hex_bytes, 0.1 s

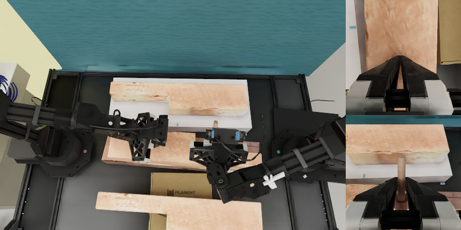R 125 661 189, 7 58 81, 100 -3 -7, 10. L -53 754 183, 49 87 -4, -7 0 -100, 0. Camera 915, 0 94 35, 100 0 0

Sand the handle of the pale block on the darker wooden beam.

7FE8EF803800800800FFF8028057FC800800800FFF
